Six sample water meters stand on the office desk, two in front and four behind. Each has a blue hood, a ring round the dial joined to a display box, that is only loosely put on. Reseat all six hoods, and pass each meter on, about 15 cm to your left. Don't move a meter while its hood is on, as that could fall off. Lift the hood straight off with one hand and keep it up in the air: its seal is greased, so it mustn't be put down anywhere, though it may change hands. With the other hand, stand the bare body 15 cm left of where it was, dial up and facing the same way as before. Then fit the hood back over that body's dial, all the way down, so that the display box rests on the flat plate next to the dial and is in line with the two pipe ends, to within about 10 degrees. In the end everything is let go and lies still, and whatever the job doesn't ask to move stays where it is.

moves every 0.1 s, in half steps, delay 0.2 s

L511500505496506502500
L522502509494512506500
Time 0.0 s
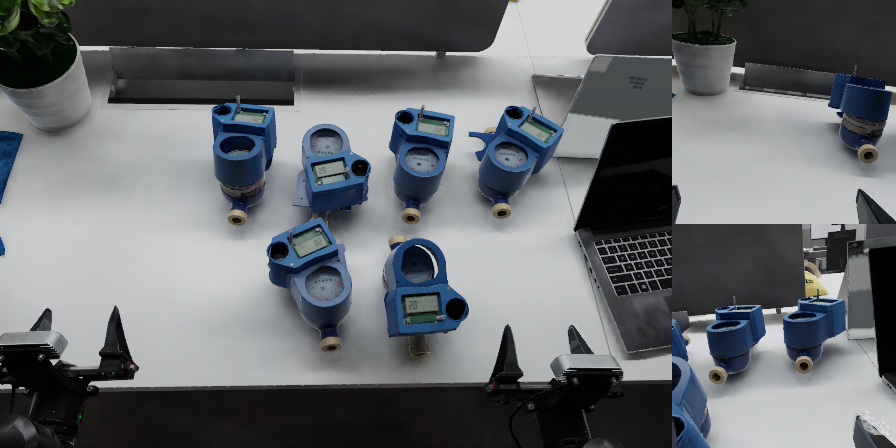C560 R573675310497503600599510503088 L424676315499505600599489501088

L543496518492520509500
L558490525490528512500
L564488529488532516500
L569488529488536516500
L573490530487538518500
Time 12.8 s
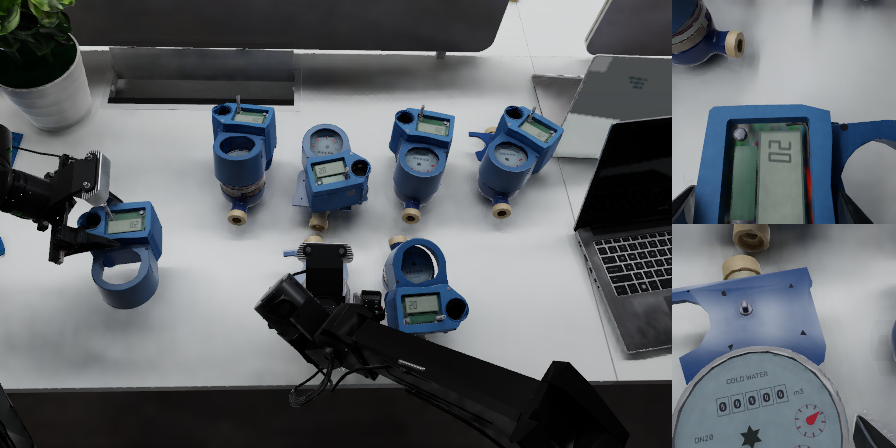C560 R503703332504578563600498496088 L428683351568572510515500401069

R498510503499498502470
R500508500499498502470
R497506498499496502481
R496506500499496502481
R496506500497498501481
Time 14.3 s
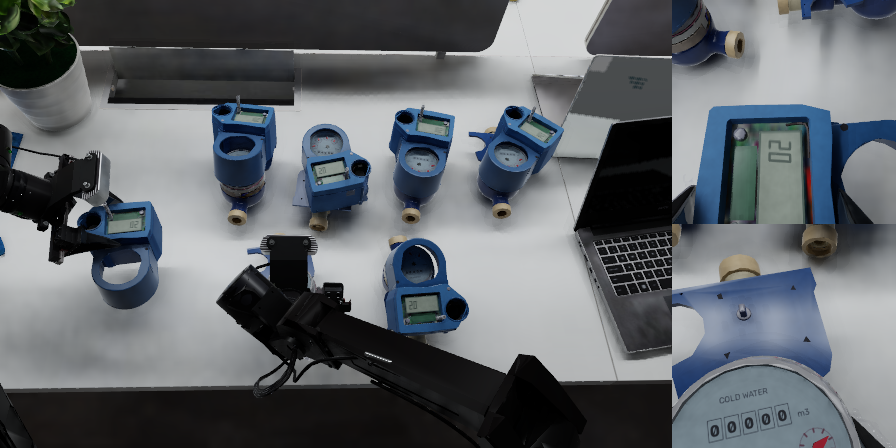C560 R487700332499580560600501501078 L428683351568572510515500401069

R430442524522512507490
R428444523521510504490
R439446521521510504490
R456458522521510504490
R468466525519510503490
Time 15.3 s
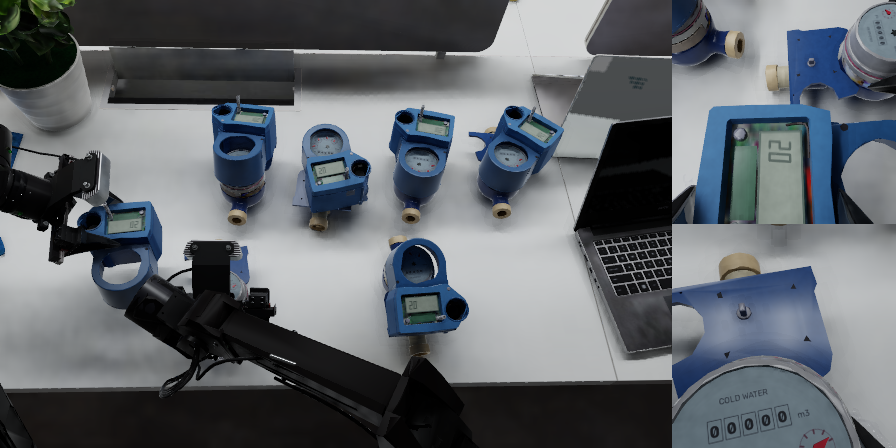C560 R465704331499581559600501500078 L428683351568572510515500401069

R513504513505504496490
R512504515505504496514
R512504515504506498511
R512504515504506498509
R509498508
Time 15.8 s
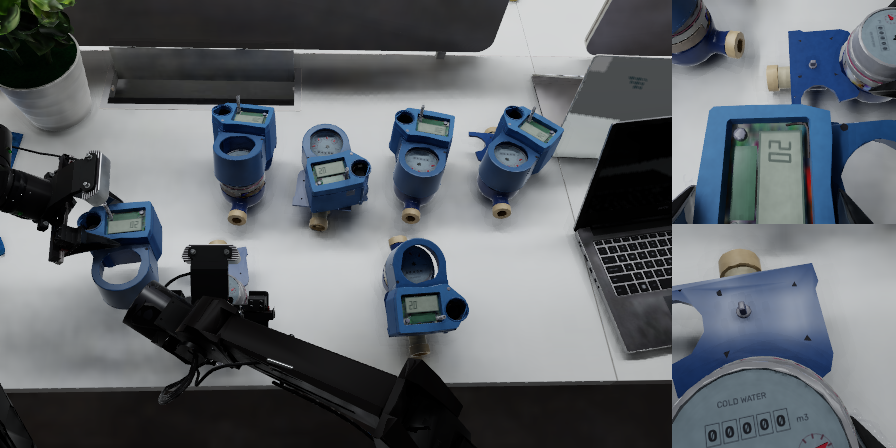C560 R465705332501580561600499499086 L428683351568572510515500401069

R508496503
R507496504
R508496503
R507484497
R507472493
R507460485
R503450483
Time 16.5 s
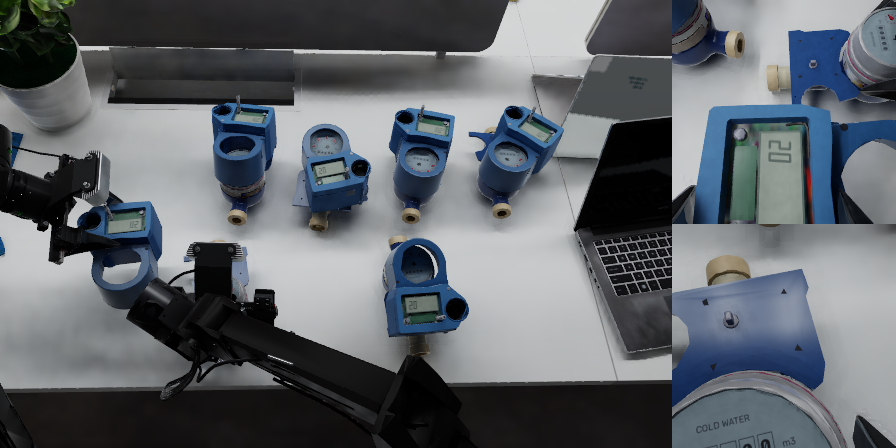C560 R466705332503579561600499498088 L428683351568572510515500401069

R502436478
R501430472
R501438472
R498452473
R497474482
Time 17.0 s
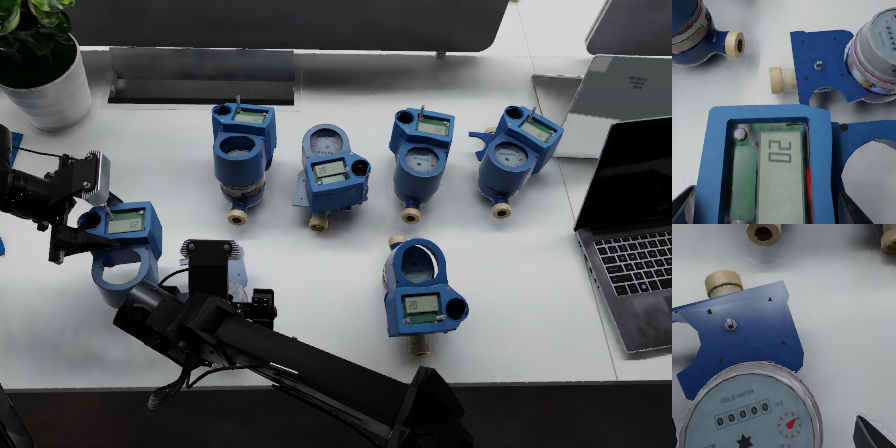C560 R466693328504578562600498497088 L428683351568572510515500401069

R496486491
R496492495
R498494496
R496496495
R496496495
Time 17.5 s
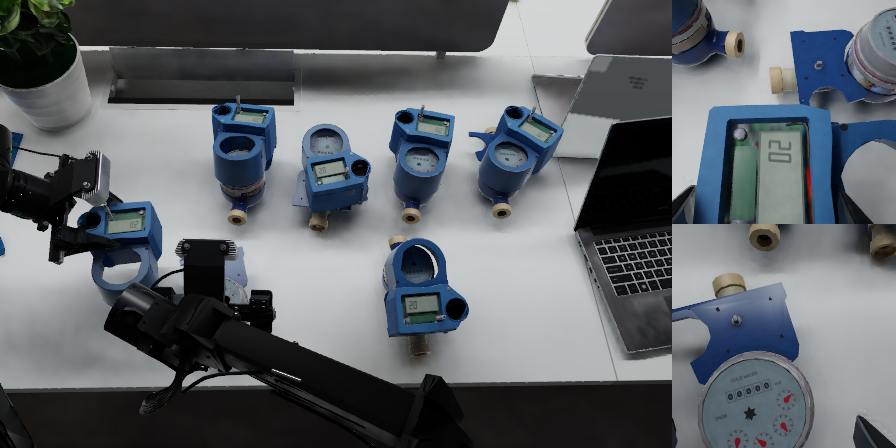C560 R466690326504578562600497497088 L428683351568572510515500401069

R495494497
R495496497
R498498496
hold
hold
hold
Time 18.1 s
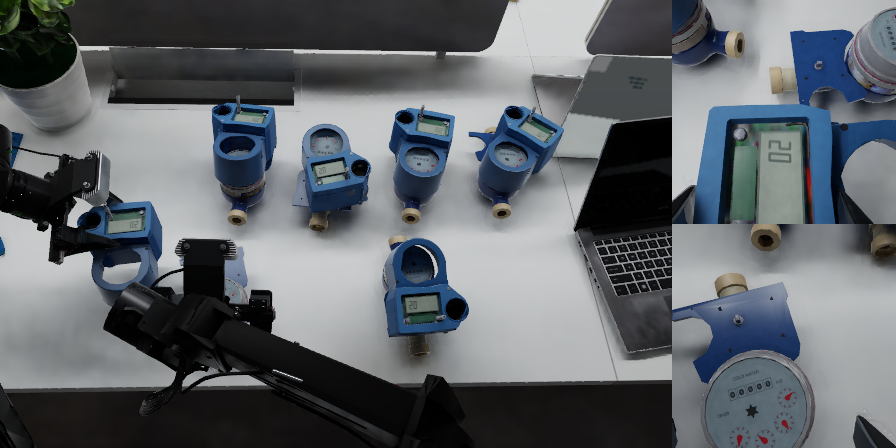C560 R466689326503578562600498497088 L428683351568572510515500401069

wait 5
R517498492
R534498484503498499500
R551496475504496500500
R559494474508496503500
R556492479508496503500
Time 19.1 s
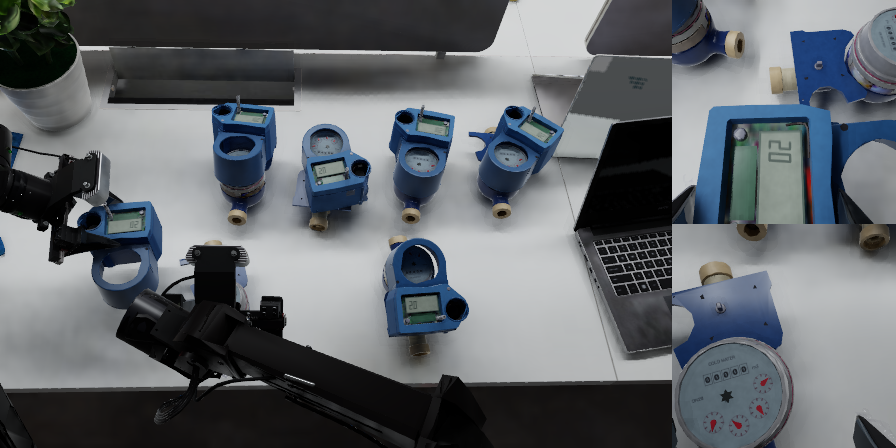C560 R473690322503579561600498498088 L428683351568572510515500401069

R557492481510496504500
R562494480509496501500
R567494476509496501500
R542494486509498501500
R542496489509498501500
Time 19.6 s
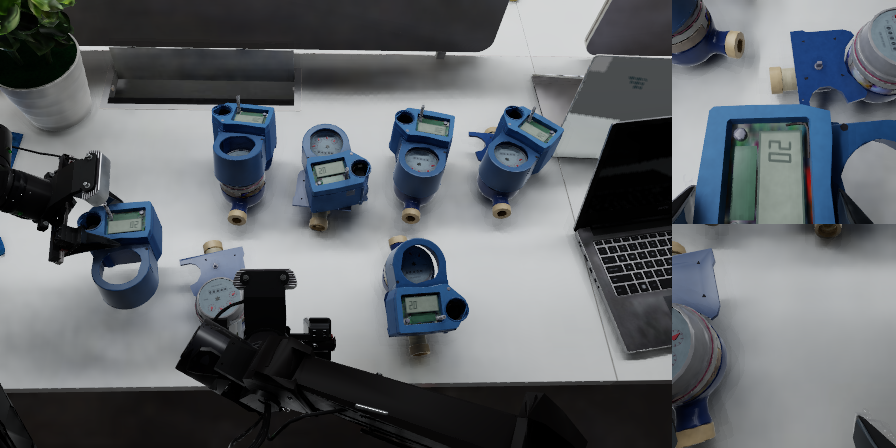C560 R488689315499577564600499502088 L428683351568572510515500401069

R556500486510496499500
R573496482510496499500
R545494493507498500500
R545496493508498498500 L508492505
R560500488508496498500 L520486510498498499490
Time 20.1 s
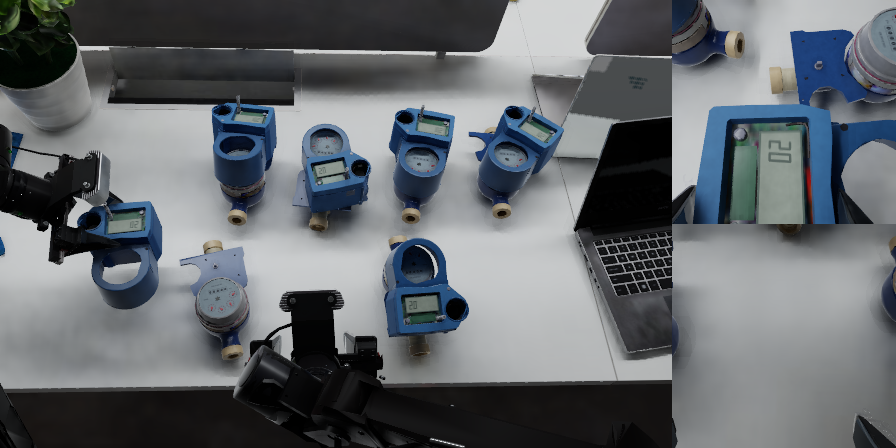C560 R501688310496573568600501505088 L428683351568572510515500401069

R576498484511496498500 L526482512
R546496494510498499500 L518488509
R546498494508498498500 L526480514501494498490
R560498488507498500500 L539472520501494498490
R575498483508496498500 L551462525501494498490
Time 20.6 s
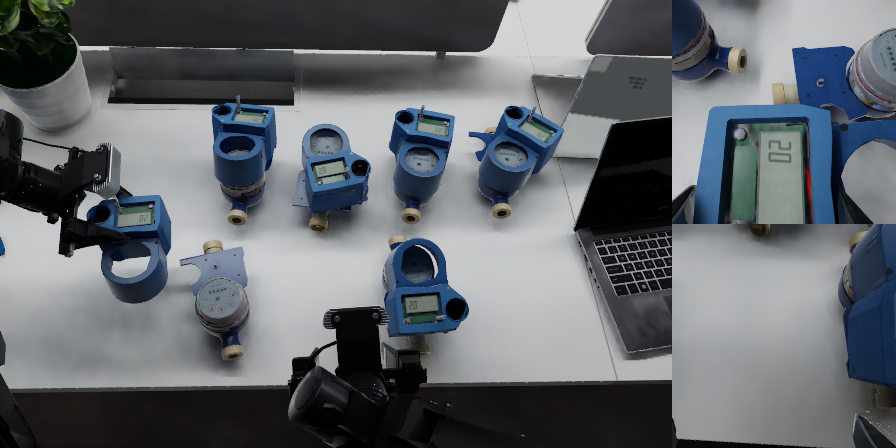C560 R513688306493570571600501509088 L432680353568572511516499401069

R548500492507498497500 L536472518
R548500492507498497500 L539478506499492497490
R561500486508496498500 L550480496501490498490
R574498480508496498500 L565474494503492499490
R547500489507498497500 L545482500503494499490
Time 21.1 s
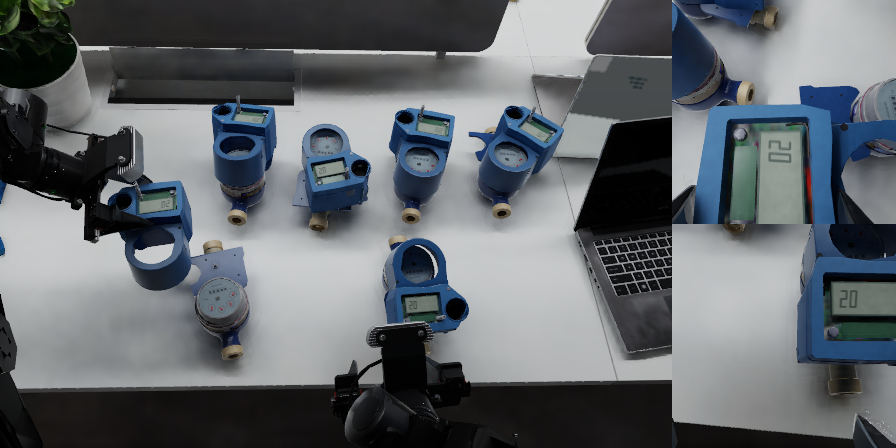C560 R528687301489566574599502512088 L443674355569571513520499402069

R544502495506496494500 L530496490500492500490
R549504498506496494500 L526504481499492502490
R549502498507496497500 L530502479503494502490
R538504496505496496500 L527500484505494503490
R527504495502496497500 L516502494503494502490
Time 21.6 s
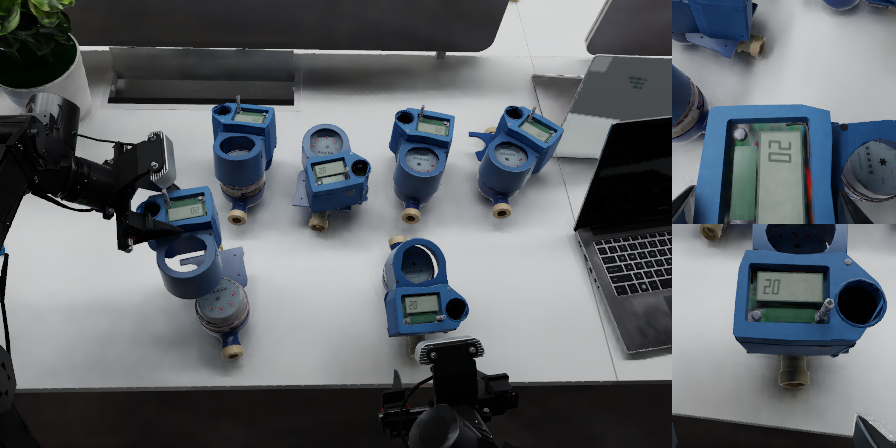C560 R540686299487561578599502515088 L454672349570570514522498402069

R523504498 L506506502503494502490
R519506500500496496500 L502512504503496502490
R517506499 L502512504504498505490
R514506500500496496500 L502510504504498505490
R514504500 L501510506505498503490
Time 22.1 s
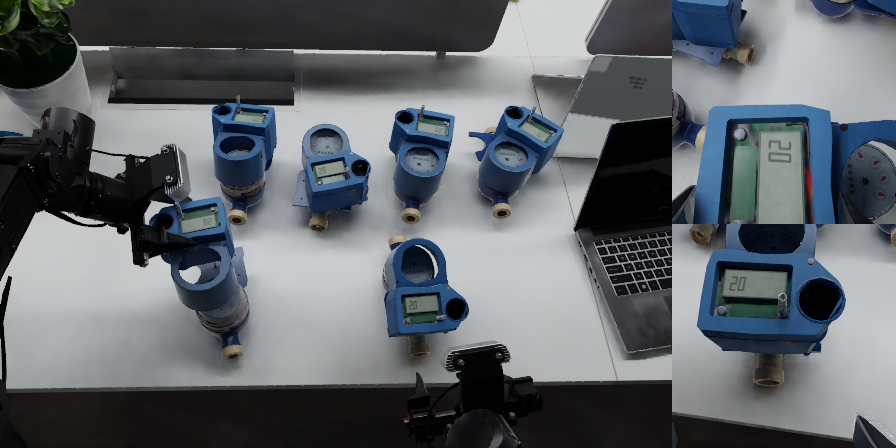C560 R546686299485559579598501517088 L457674347569570516524498403069

R514504500501496498500 L501512506
R512504500 L500508507505496503490
R504504500 L499504509
R499504502 L498500511
R499504502 L496500510
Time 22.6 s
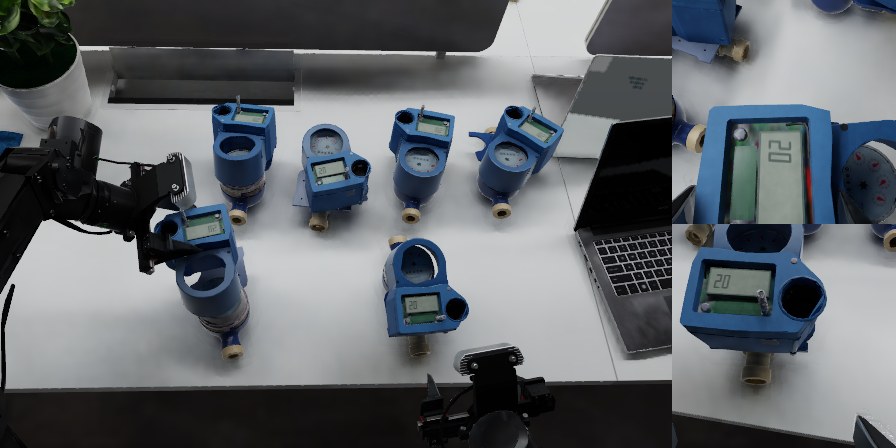C560 R549686299484558580598501519088 L458675346569570516525498403069

L496502510
L496502510
L497500508
L498500503
hold
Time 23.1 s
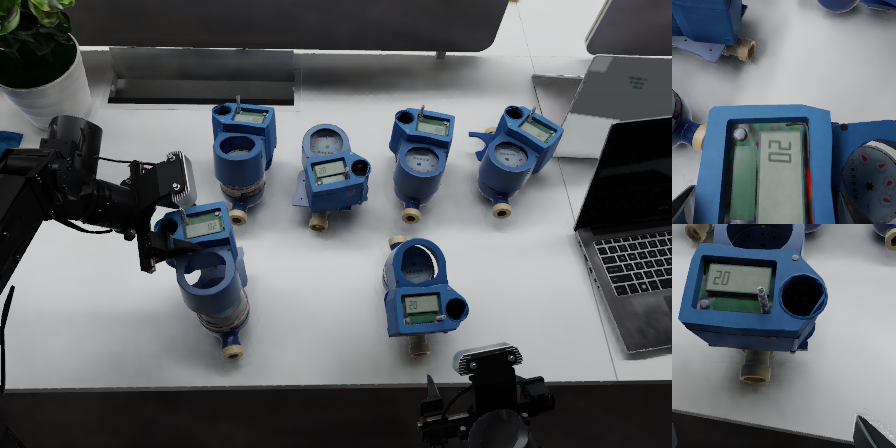C560 R549687299484559579598500519088 L458676347568571518526500403069

hold
L508510495
L513520487500502500490
L516522486
L510514492
L504512498
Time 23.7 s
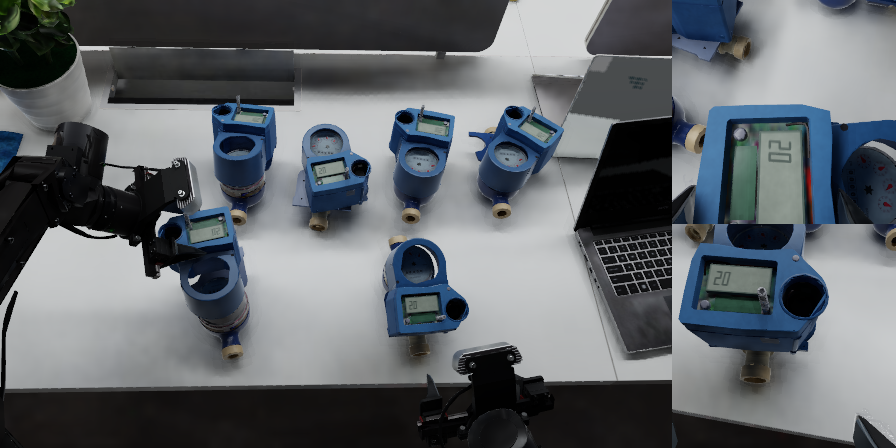C560 R549687299484559579598500519088 L459679345568571517525499403069

L500514500
L500516500
L500516500
L500516500
L500516500
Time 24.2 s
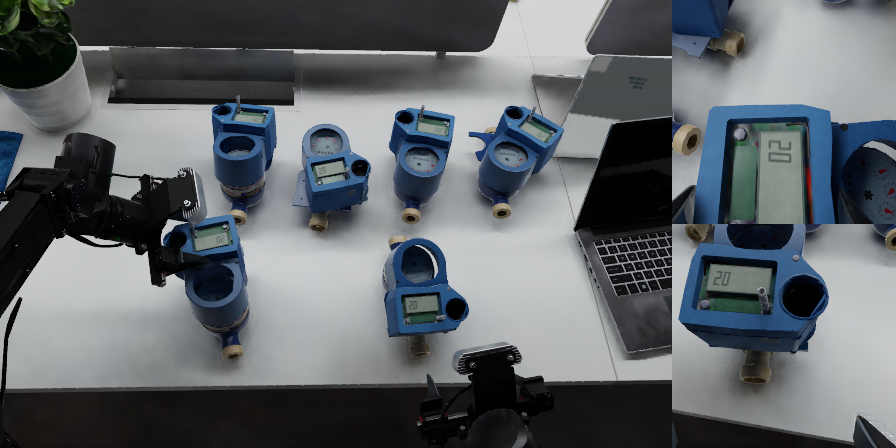C560 R549687299484559579598500519088 L460682344568571518525500403069

L502510501
L502506501
hold
hold
hold
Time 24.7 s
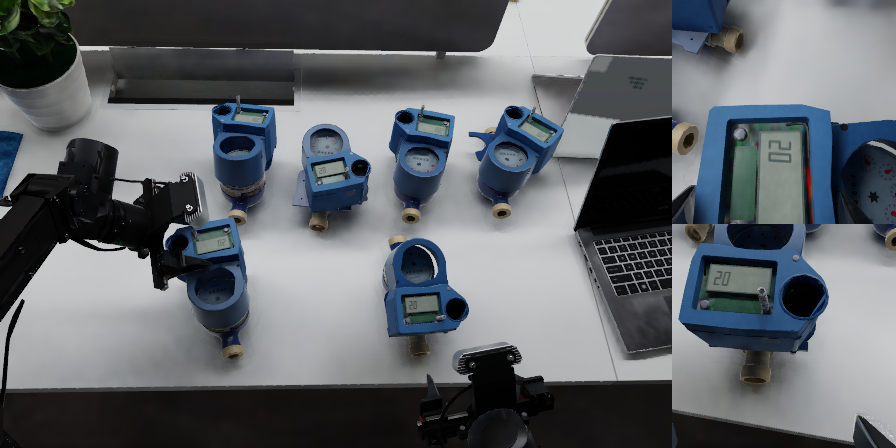C560 R549687299484559579598500519088 L460683344568571518525501403069

hold
L498508499
L498512499
L498516499
L500516500
L500520500
L499522497
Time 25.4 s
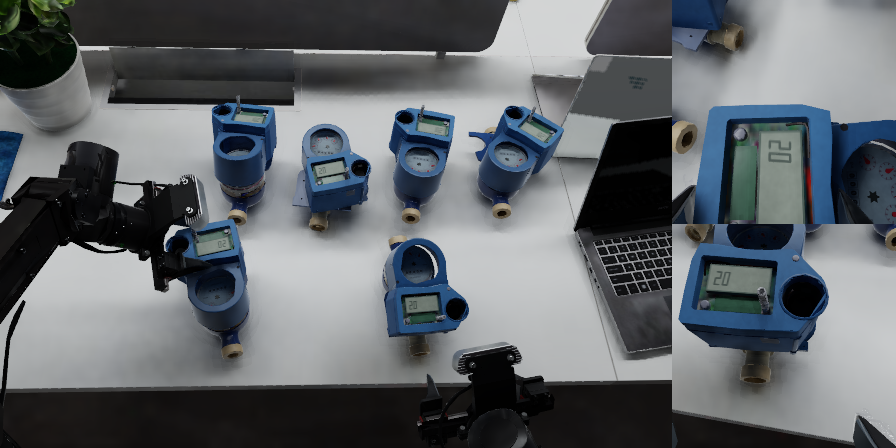C560 R549687299484559579598500519088 L460685345568571519526502403069

L499530497
L500538500
L498542499
L495548497495500508490
L490548496495500511520
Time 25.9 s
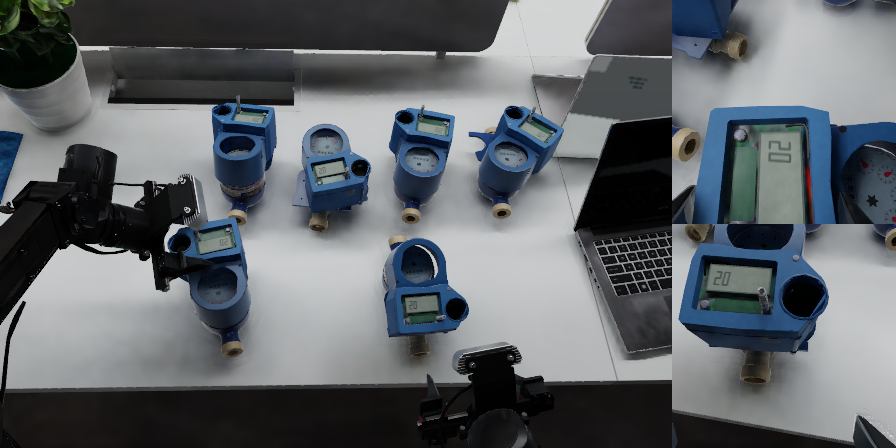C560 R549687299484559579598500519088 L461685345572566520525501403069

L487548494493498515520
L488540490491498514516
L494520491493500507500
L496512495
L495510497
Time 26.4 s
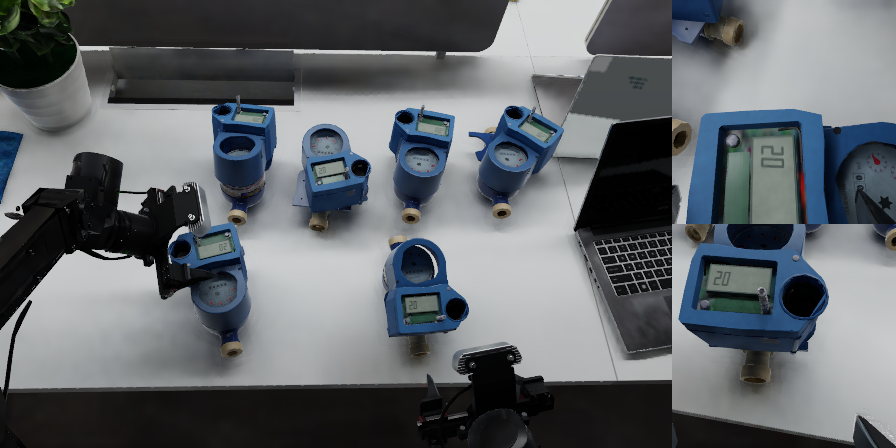C560 R549687299484559579598500519088 L461690345570569519525500403087

L496506500
L491492499
L486476496
L477462492
L466452490
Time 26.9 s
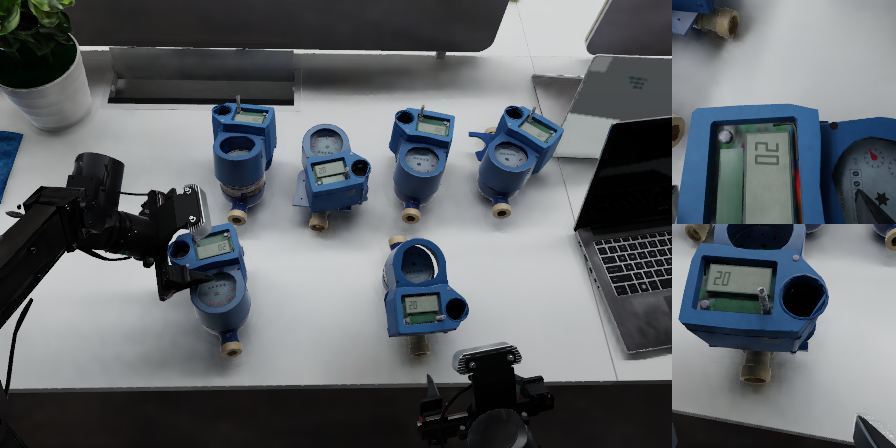C560 R549687299484559579598500519088 L460690344568571517525499403087

L467454489
L471462486
L486476489
L497486493
L504492498
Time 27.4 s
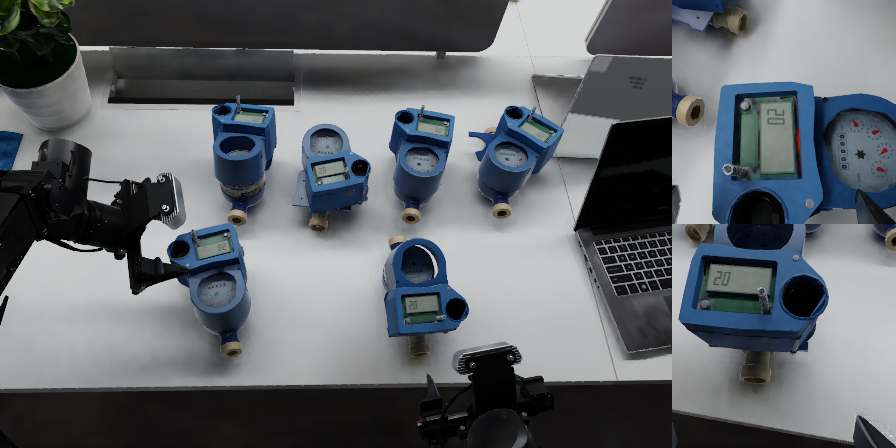C560 R549687299484559579598500519088 L452682343567572517526499403087

L504492498
L504492498
L504492498
L503494499
L501496498
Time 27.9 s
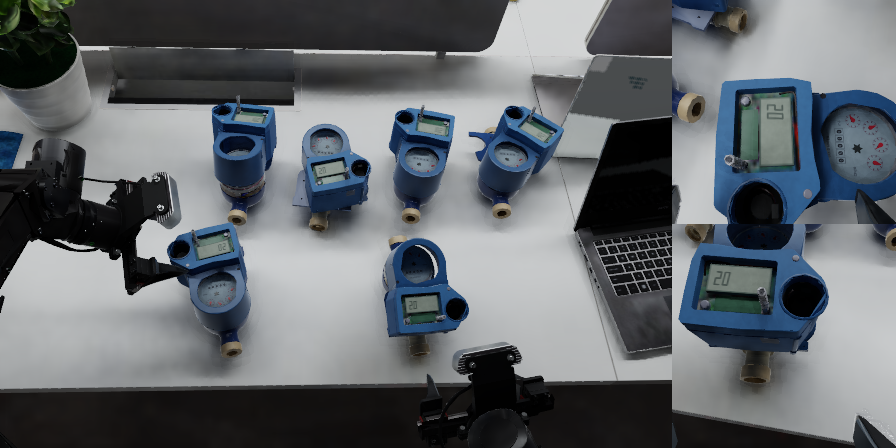C560 R549687299484559579598500519088 L452681343568571517525499403087

hold
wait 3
L516498508504502500500
L533496516508506503500
L556494512511506502500
L568498505510504504500
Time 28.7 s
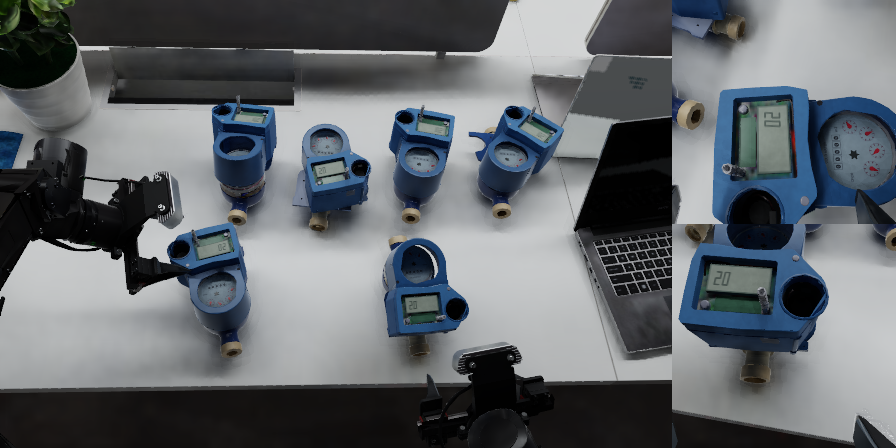C560 R549687299484559579598500519088 L455680343569570517523502403087

L554504501506502506500
L549502493504500505500
L553504484504498505500
L563502479505500503500
L565500480505498503500
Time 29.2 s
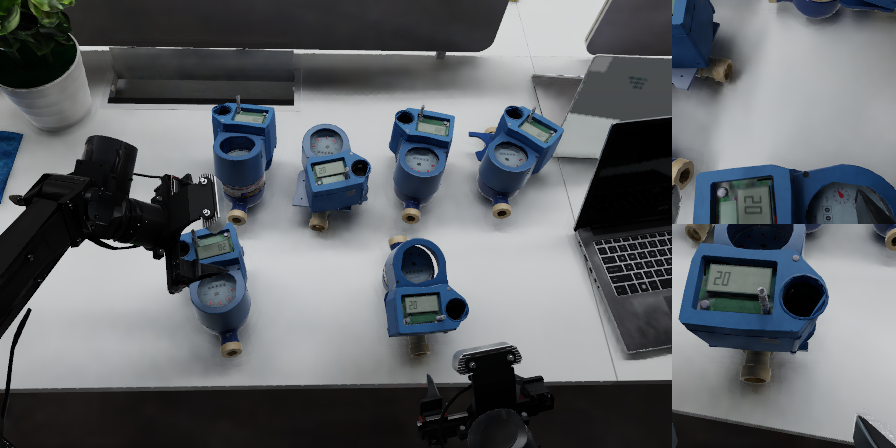C560 R549687299484559579598500519088 L470679341569570517518507402087

L564502481507498504500
L564502481507498504500
L566502482507498504500
L566500482505496503500
L566500482505496503500
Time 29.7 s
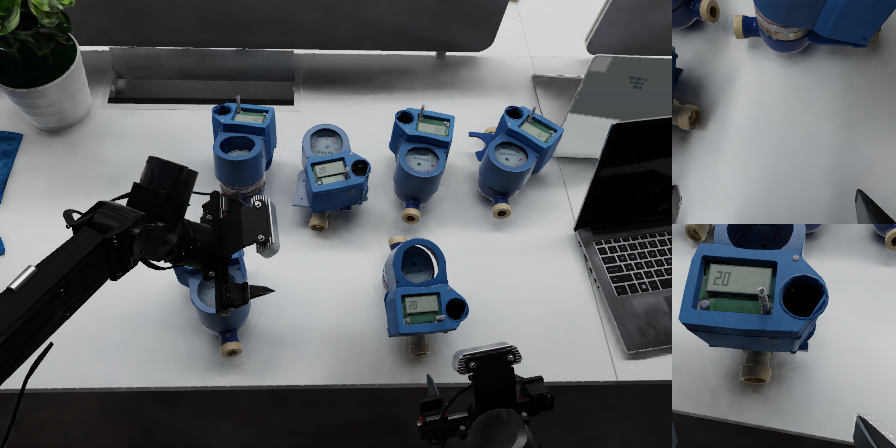C560 R549687299484559579598500519088 L487679334569570517514511402087

L565500484507498504500
L566500482507498504500
L566502485508498503500
L568500486508496503500
L570498487508496503500
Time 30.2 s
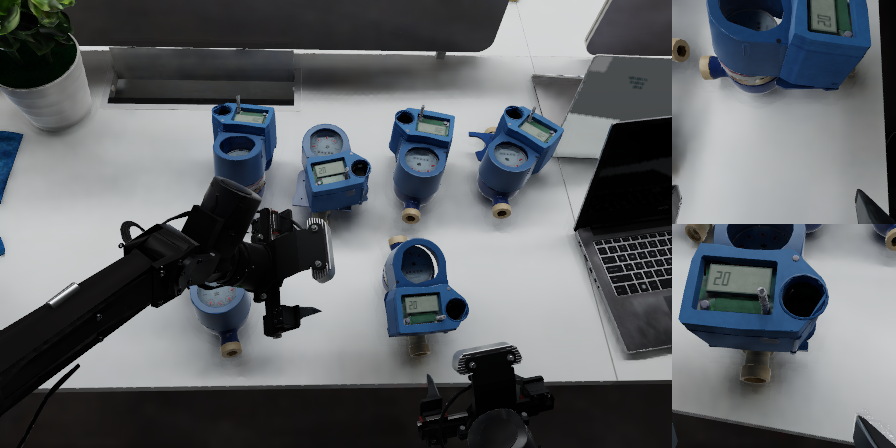C560 R549687299484559579598500519088 L503678326568571517510514402087

L568498486508496503500
L561500489506496502500
L551500494506496502500
L542498498506496502500
L533498500506496502500
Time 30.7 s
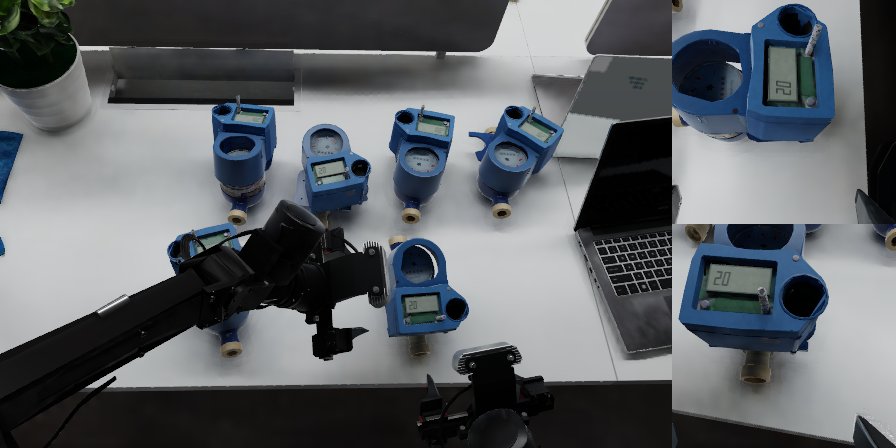C560 R549687299484559579598500519088 L518678321567572518508517402087

L524500503504496500500
L520500506504494500500
L519500507506494499500
L520498506506496499500
L517500506504496500500
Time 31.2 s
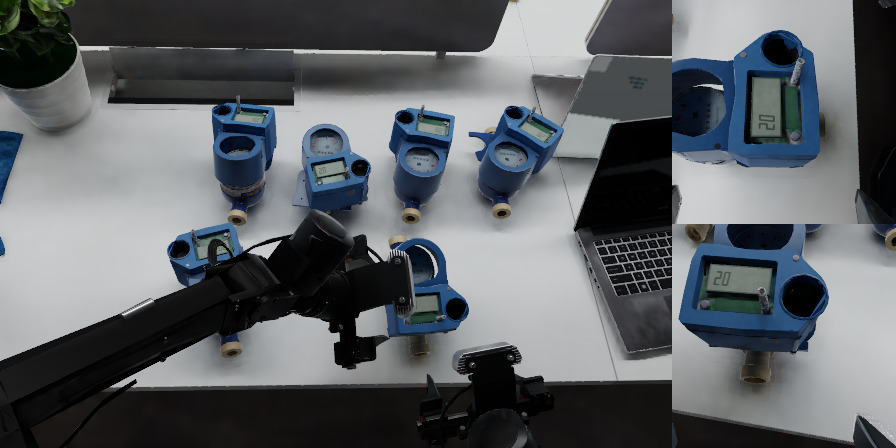C560 R549687299484559579598500519088 L524678318567572519507519402087

L517500506504496500500
L517500503504496500500
L510500506504496500500
L506500509504494500500
L504500512504494500500
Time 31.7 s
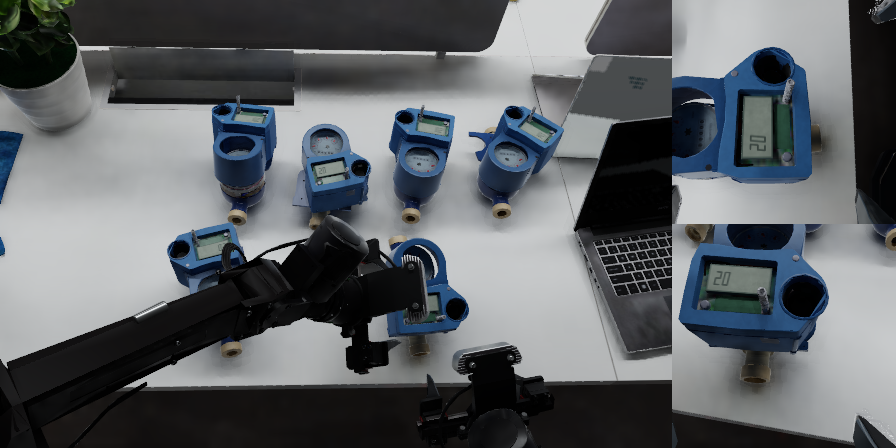C560 R549687299484559579598500519088 L527678317567572519506520402087

L504500512
L502500511
L502500511
L502500508
L502500504
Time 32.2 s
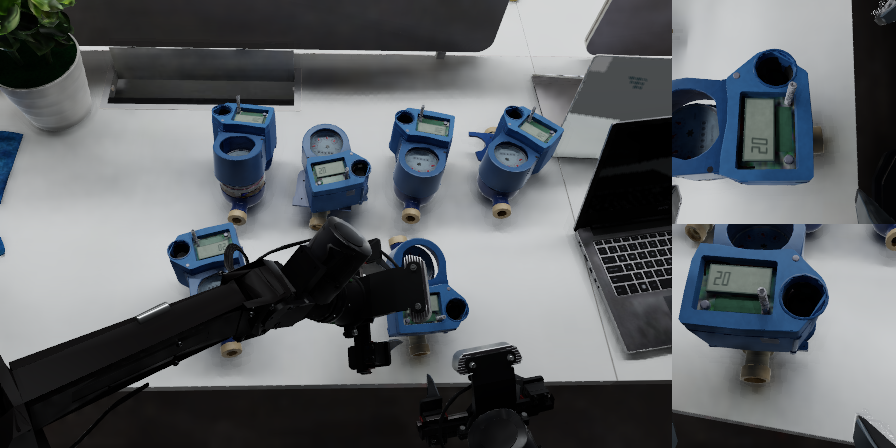C560 R549687299484559579598500519088 L528678318567572521508521403087

hold
hold
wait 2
L511512505
L521524508
L531538510
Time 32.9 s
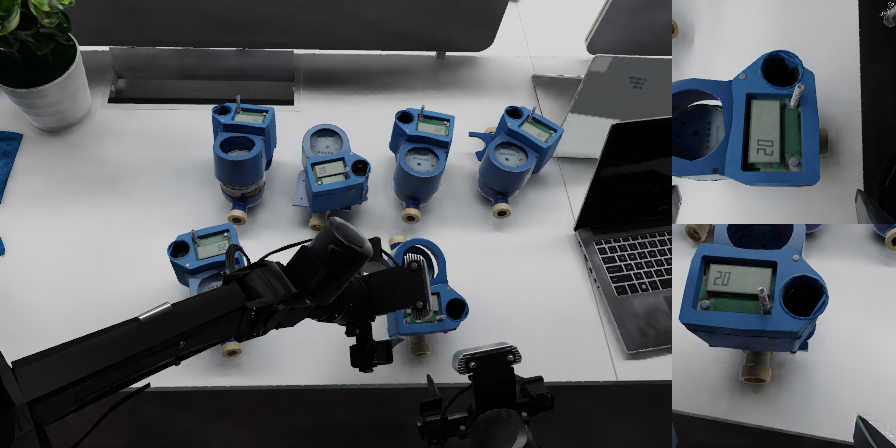C560 R549687299484559579598500519088 L529678319567571522509522403087

L536542514501500498500
L530538512
L521532511
L512520507
L505516503
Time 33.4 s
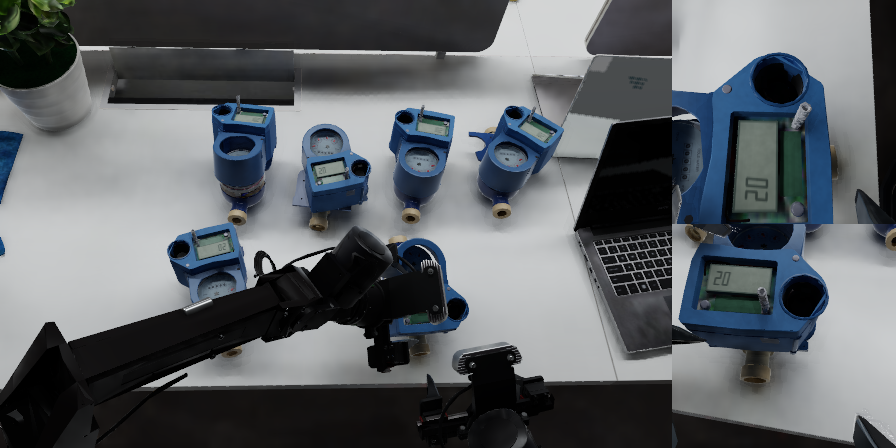C560 R549687299484559579598500519088 L535688322567571522509522403087

L502508501501500498462
L498506499500500500462
L499504497499500502474
L497504501501500503481
L497504501501500503481
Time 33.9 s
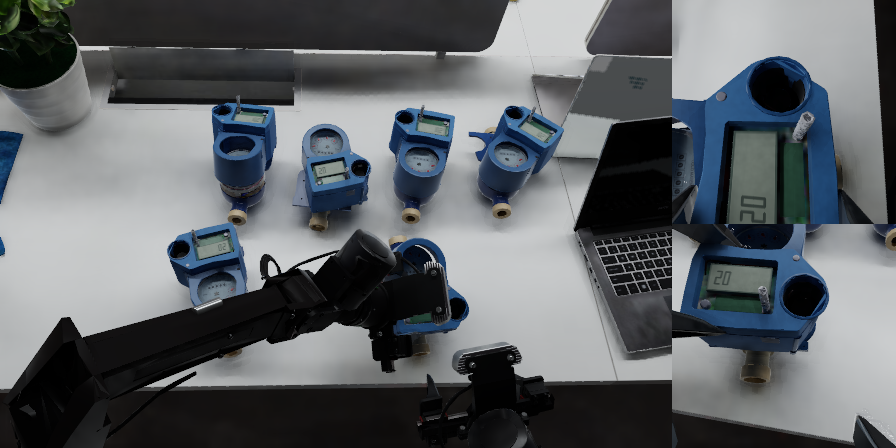C560 R549687299484559579598500519088 L536689322568570522509522403069

L497504501502500501481
L501490503503500499490
L503474507505500496490
L502454511505500496490
L502436515504500493490
L504426512504500493490
L506428506504502493490
L504448500503502492490
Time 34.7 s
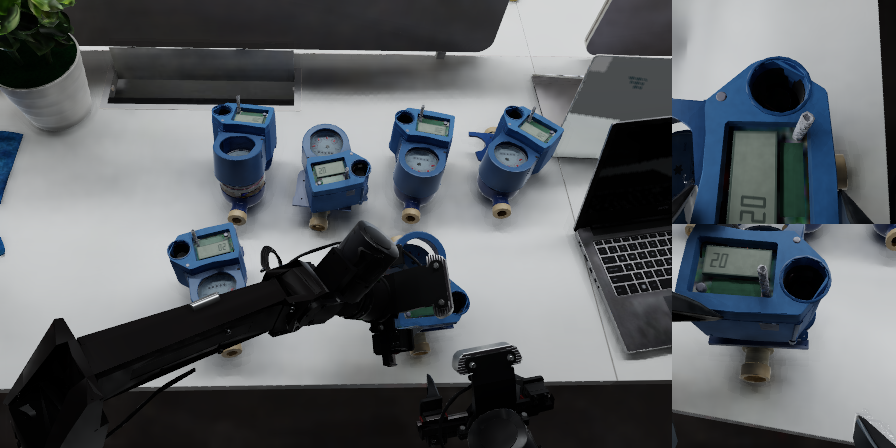C560 R549687299484559579598500519088 L536684324567571524510523403069

L504466498503502492490
L504478498502502494490
L504478498502504494490
L506478499503504495490
L506476499503502492490
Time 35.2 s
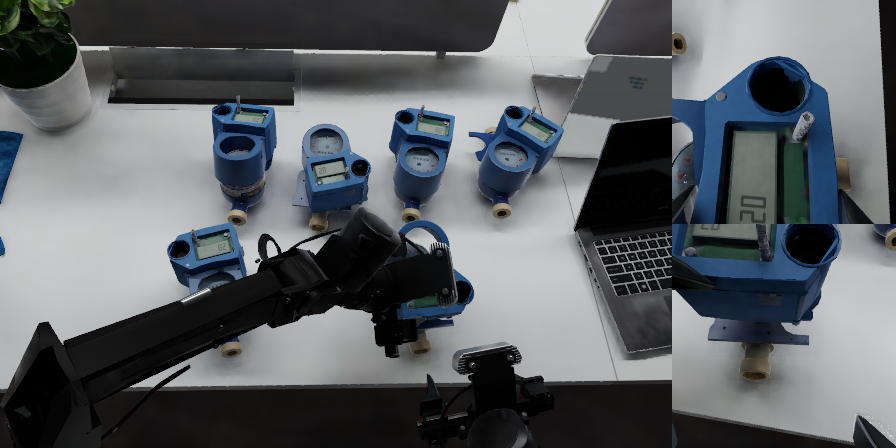C560 R549687299484559579598500519088 L536680324567571524510523403069

L506478499502502494490
L506484499
L504494500
hold
hold
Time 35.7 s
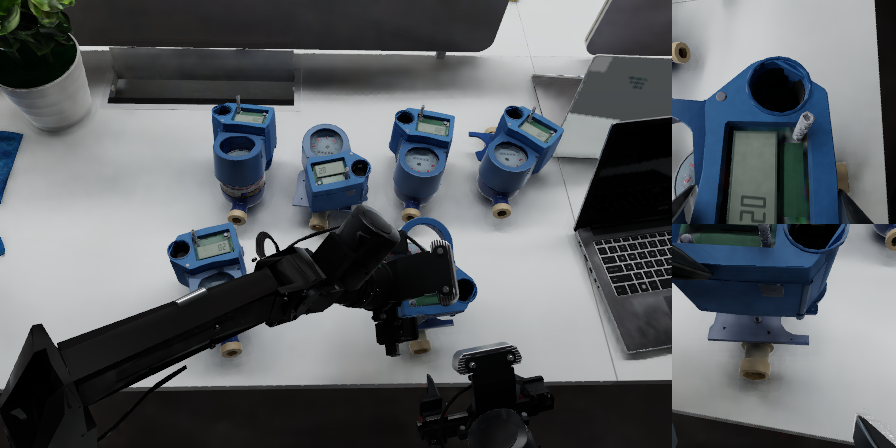C560 R549687299484559579598500519088 L537677324568569523510523403069

hold
hold
L484498492498498499490
L467498484498496499490
L445494475497492498490
L434492473495488497490
